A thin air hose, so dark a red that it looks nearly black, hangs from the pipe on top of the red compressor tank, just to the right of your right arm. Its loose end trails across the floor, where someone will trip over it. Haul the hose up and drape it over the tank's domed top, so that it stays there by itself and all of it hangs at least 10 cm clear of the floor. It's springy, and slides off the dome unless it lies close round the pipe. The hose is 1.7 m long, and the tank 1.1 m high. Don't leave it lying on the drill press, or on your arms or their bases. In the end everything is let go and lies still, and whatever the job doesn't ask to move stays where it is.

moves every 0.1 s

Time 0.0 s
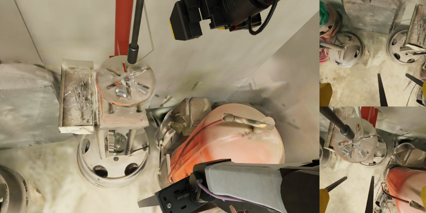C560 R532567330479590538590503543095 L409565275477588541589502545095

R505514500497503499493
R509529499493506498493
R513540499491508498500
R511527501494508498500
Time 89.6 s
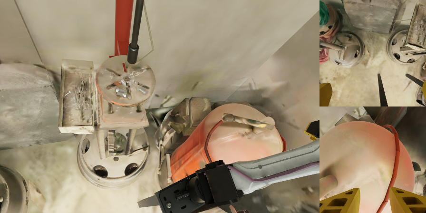C560 R651631307491591541581531450030 L409565275477588541589502545095

R510531513500503512500
R509533513500503513500
R507528513500503512500
R505531514500503513500
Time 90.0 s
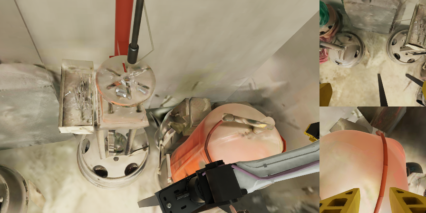C560 R659639310488591541578534447030 L409565275477588541589502545095

R501530513499502514500
R503529514499502513500
R495524510499501513500
R490521508499501513500
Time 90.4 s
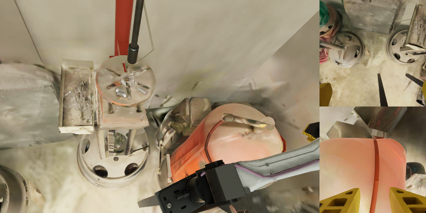C560 R665646313485590540575537445030 L409565275477588541589502545095

R490518507499501513500
R492518508500501512500
R489520508500501512500
R485520507500501512500
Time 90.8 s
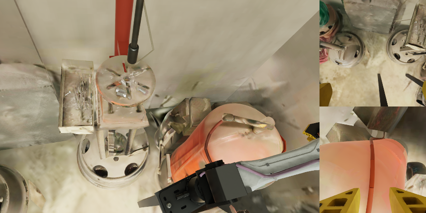C560 R668648314484590540573538444030 L409565275477588541589502545095

R485518507499501512500
R488516507500500511500
R489516507500500510500
R485517506500500511500
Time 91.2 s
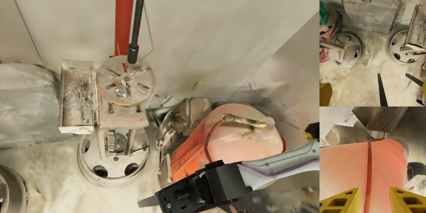C560 R671650315483590540573539443030 L409565275477588541589502545095

R482515504499500511500
R482512504500500511500
R482511504500500510500
R482510504500499509500
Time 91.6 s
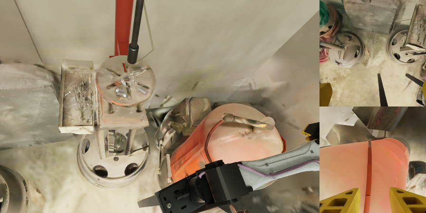C560 R671651315482590540571540443030 L409565275477588541589502545095

R482511504500499509500
R482511504500499509500
R484511504500499508500
R489508502500500505500
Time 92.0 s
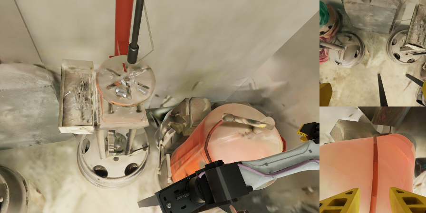C560 R667654316476588540569545443030 L409565275477588541589502545095

R495502501
hold
R504495500
R506494500
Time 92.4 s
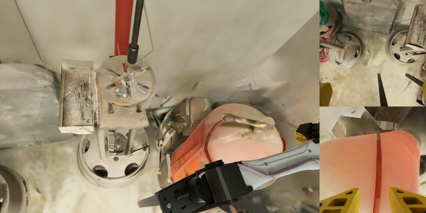C560 R665655316473588540568547443030 L409565275477588541589502545095

R505494500
R504494500
R503494500
R504492500
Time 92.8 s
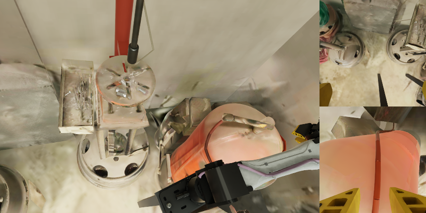C560 R665656316473588540568547443030 L409565275477588541589502545095

R505491500
R504492500
R503494500
R502496500
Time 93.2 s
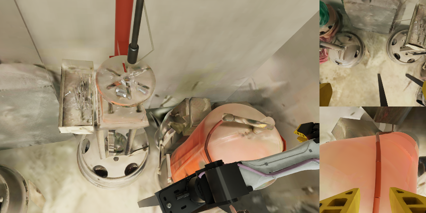C560 R666654316474588540568546443030 L409565275477588541589502545095

R501498500
hold
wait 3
R496511499502504503500
R491522499503509505500
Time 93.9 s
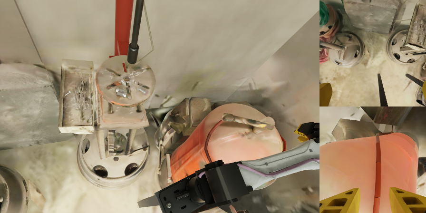C560 R665655317474588541567547442030 L409565275477588541589502545095

R487530499505512506500
R490531499505513505500
R499526501505512502500
R503520503505509499493
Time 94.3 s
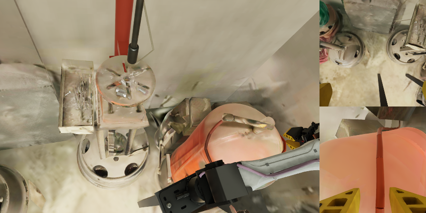C560 R660663316473585546557553437029 L409565275477588541589502545095

R502516505504506499493
R499513505503504499500
R499510504502502500500
R497511504
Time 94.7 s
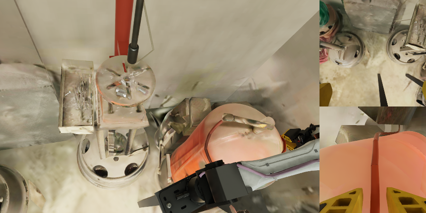C560 R661666317476584549555553435024 L409565275477588541589502545095

R496511504
R494514504
R492516504
R490515503501501502476
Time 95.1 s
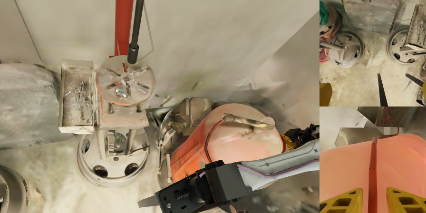C560 R661667317478584549555553435016 L409565275477588541589502545095

R491513503501500502476
R492511503500500502492
R491510502500500503493
R491510502500500503493
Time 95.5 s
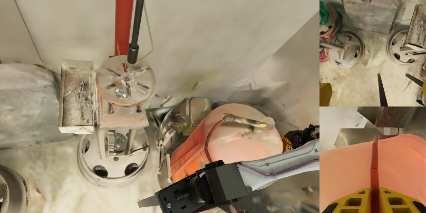C560 R661667317478584550555553435009 L409565275477588541589502545095

R491510502
R491509502
R491508502500499503493
R491508501499499503493
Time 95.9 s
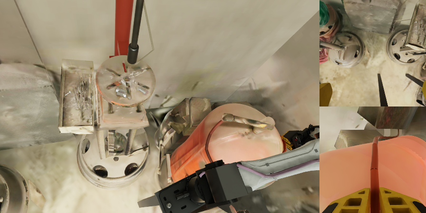C560 R662668317479584551555553435009 L409565275477588541589502545095

R491507501499499503492
R491507500499499503493
R491506500499499503493
R491506500499499503493
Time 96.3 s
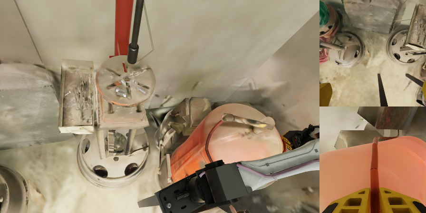C560 R662668317479584551555553435009 L409565275477588541589502545095

R491506500499499504493
R492506500499499504493
R492506500499499504493
R492505500499499503493
R492505500499499503493
R492505500499499503493
R492505500499499503493
R493505500499499503493
R493505500499499503493
R493505500499499503493
R493505500499499503493
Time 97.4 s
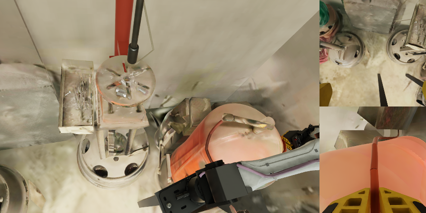C560 R662668317479584551555553435009 L409565275477588541589502545095

R493505500499499503493
R493505500499499503493
R493505500499499503493
R493505500499499503514
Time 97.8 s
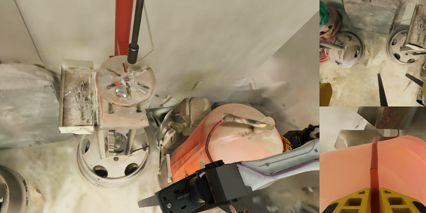C560 R662668317479584551555553435009 L409565275477588541589502545095

R493505500499499503511
R493504500499499503508
R495503496
R496503493
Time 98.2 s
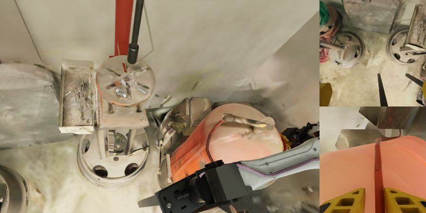C560 R661668319478583551556553436019 L409565275477588541589502545095

R496503493
R496503493
R496503493
R496503493
R496503493
R496503493
R496503493
R496503493
R496503493
R496503494
R496503493
R496503493
R496503493
R496503493
R496503493
R496503493
R496503493501504506500
R496504492503506510500
R497505492504509513500
R497505490505510516500
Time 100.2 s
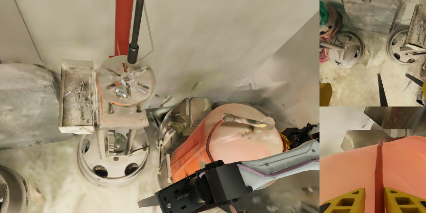C560 R661669320475579555551560438019 L409565275477588541589502545095

R497504488502509513500
R497503488500506509500
R497502487497505506500
R497502487496504505500
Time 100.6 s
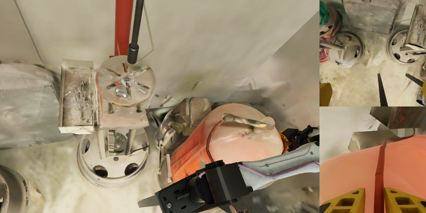C560 R661669320473576560546565439019 L409565275477588541589502545095

R497502487496504505500
R497502487496504505500
R497502487496504505500
R497502487496504505500
R497502487496504505500
R497502487496504505500
R497502487496504505500
R497502487496504505500
R497502487496504505500
R497502487496504505500
R497502487496504505500
R496503485496504505500
R495504484496504505500
R495505483496504505500
R494505482496504505500
R494505482495504505500
R494505482494503505500
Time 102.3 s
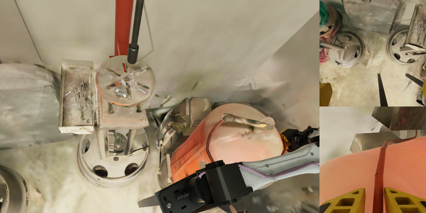C560 R661669320473574562545567440019 L409565275477588541589502545095

R494504482493503505500
R494504482493503505500
R494504482493503505481
R494504482493503505481
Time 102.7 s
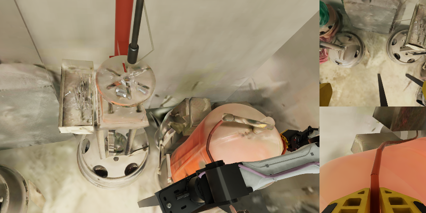C560 R661669321473573563545567441009 L409565275477588541589502545095

R493504482493502505492
R493504482493502505492
R493504482492502505492
R493504482492502505492
R493504482492502505492
R493504482493503505492
R493504482493503505492
R493504482493502505492
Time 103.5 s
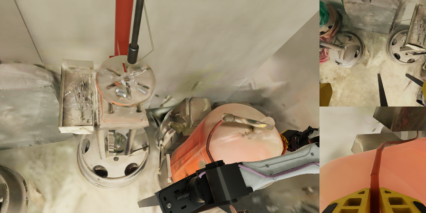C560 R661669321473573563544567441009 L409565275477588541589502545095

R493504482492502505492
R493504482492502505492
R493504482492502505492
R493504482492502505492
R493504482492502505492
R493504482492502505492
R493504482492502505492
R493504482492502505492
R493504482492502505514
R493504482492502505505
R493504482492502505500
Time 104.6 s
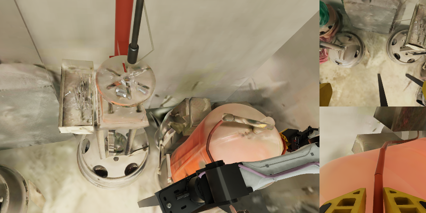C560 R661669321473573563544567441016 L409565275477588541589502545095

R494505481492502504500
R493504482492502505500
R493504482492502505500
R493503482492502505500
R491505482491500507500
R489505481489497510500
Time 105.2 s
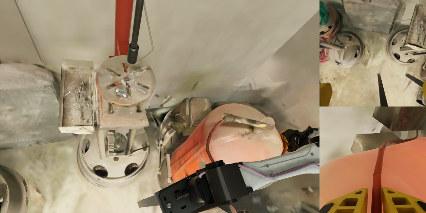C560 R661669321472573562544567441014 L409565275477588541589502545095

R487506481487495512500
R485507480487493513500
R485506480488495511500
R485506480489496509500
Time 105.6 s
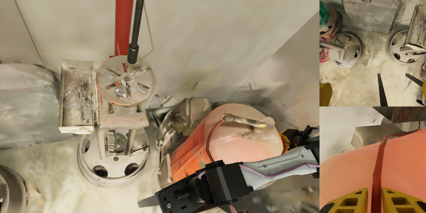C560 R661670321465573558543568440014 L409565275477588541589502545095

R486506480490497507500
R486506480490498506500
R486506480491498506500
R486506480491498506500
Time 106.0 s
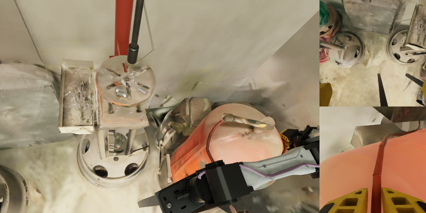C560 R661670321465573558543568440014 L409565275477588541589502545095

R487505480491498506500
R486506480490498507500
R486506480490498507500
R486506480490499507500
R486506480491499506500
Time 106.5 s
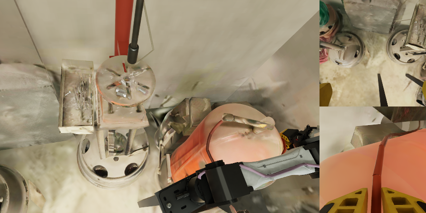C560 R661670321465573558543568440014 L409565275477588541589502545095

R486506480490499506500
R487505481491498506500
R486506480490498507500
R486506480490498507500
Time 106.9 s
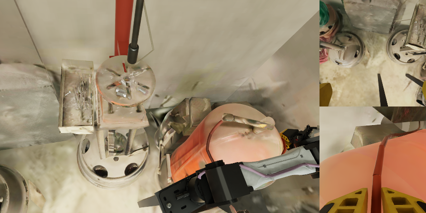C560 R661670321465573558543568441014 L409565275477588541589502545095

R486506480490499507500
R486506480490499507500
R500500500500500500500
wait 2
R500501497
R500501498
R500502497
R499503496
R499503496499500500486
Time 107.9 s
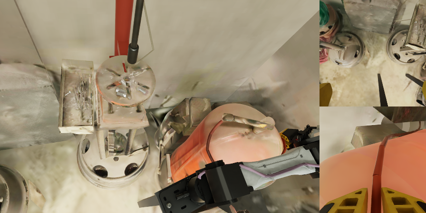C560 R661670321465573559543568441012 L409565275477588541589502545095

R499504496499500500486
R499503494497500500492
R499503494496500500492
R500503493496499500492
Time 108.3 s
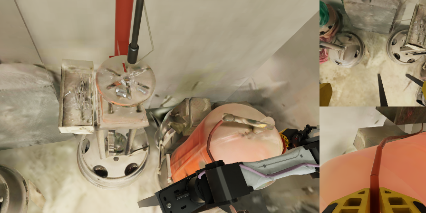C560 R661670322465572560543570442009 L409565275477588541589502545095

R500503493496499500492
R500502492496499500492
R500502492496500500492
R500503493496500500492
R499503493496500500492
R499503493496499500492
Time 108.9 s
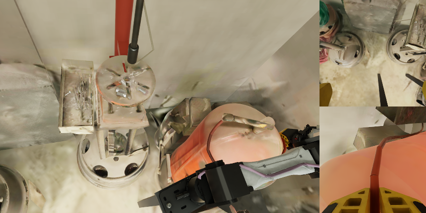C560 R661670322465572560543570442009 L409565275477588541589502545095

R499503493496500500492
R500502493496499500492
R500502492496500500492
R500502492496500500492
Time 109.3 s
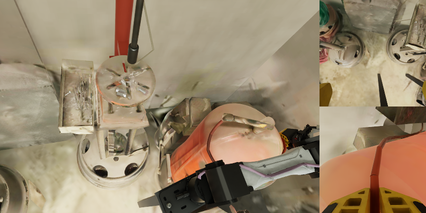C560 R661670322465572560543570442009 L409565275477588541589502545095

R499503492496500500492
R499503492496500500492
R500502492496500500492
R499502492496500500492
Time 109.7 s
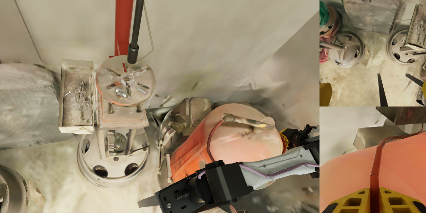C560 R661670322465572560543570442009 L409565275477588541589502545095

R499503492496500500492
R503497492496500500492
R506491492496500500492
R506482492496501499492
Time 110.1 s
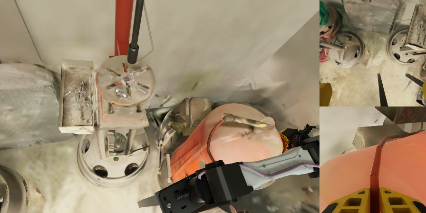C560 R661670322464572559543569442009 L409565275477588541589502545095

R506473493498502498492
R504463493500504496492
R502452494501506495492
R502454494500505497492
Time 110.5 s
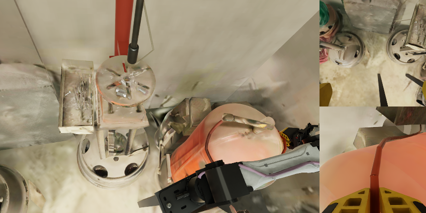C560 R659665322466573560544568442009 L409565275477588541589502545095

R506463495500505498492
R514476496500504496492
R516479496501504495492
R516478496501504495492
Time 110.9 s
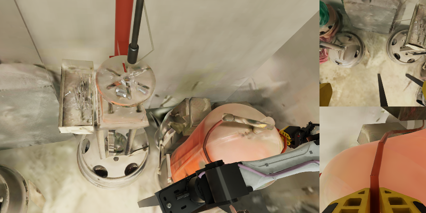C560 R657663322465572559542569441009 L409565275477588541589502545095

R516478496501504495492
R516479496501504495492
R516480496501503494492
R515482498501502494492
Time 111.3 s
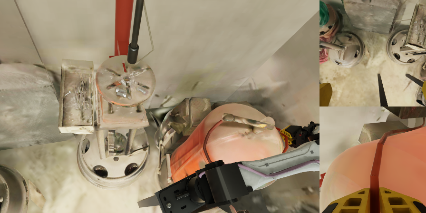C560 R657661321464572559540569440009 L409565275477588541589502545095

R516487499502501493492
R515493500502501493492
R513498501502500493492
R512499503502500494492
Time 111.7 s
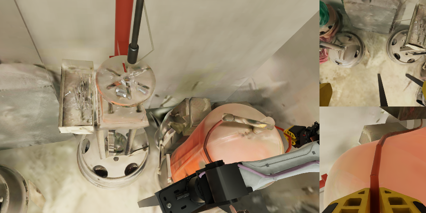C560 R658659320466573560540569439009 L409565275477588541589502545095

R510498504502500494492
R508498503502500495492
R506498502501500497492
R502499501
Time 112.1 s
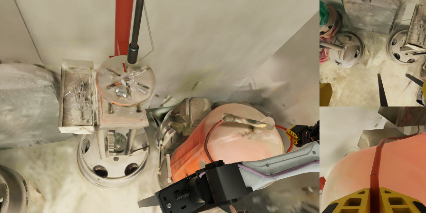C560 R661658321470574561543567440009 L409565275477588541589502545095

hold
hold
hold
R494484505504498497492
R489467509508495494492
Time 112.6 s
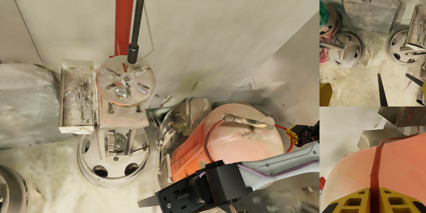C560 R660657321470574561544567440009 L409565275477588541589502545095

R484451512512493491492
R485442515515491488492
R480444516516489487492
R474451515515488489492
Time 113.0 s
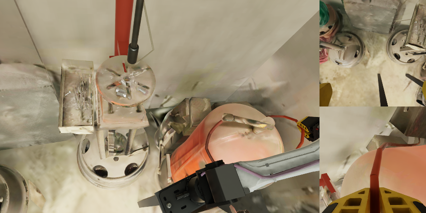C560 R656638322475571566556566450009 L409565275477588541589502545095

R467457512513486490492
R464460510511484490492
R460462507510482490492
R455463505509481491492
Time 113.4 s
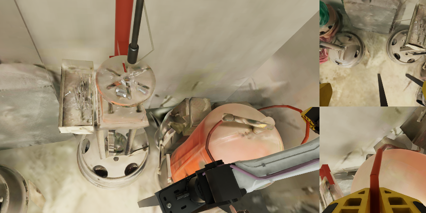C560 R647625324475569568570561464009 L409565275477588541589502545095

R449467503507480493492
R444470501506479495492
R444475501504480496492
R445480500503480498492
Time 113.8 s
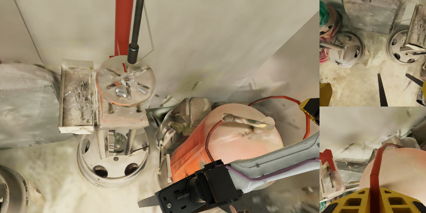C560 R633613324470569566582554481009 L409565275477588541589502545095

R454487499502484500492
R454490498501484501492
R451491497500485502492
R454492497499486502492
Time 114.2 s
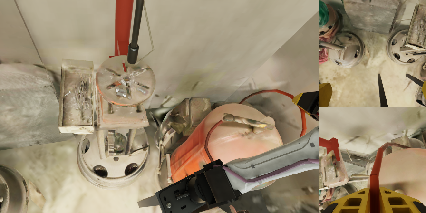C560 R622608324464569563586550494009 L409565275477588541589502545095

R453489497499486502492
R452488497499486502492
R456491496498488503492
R451487497499488503492
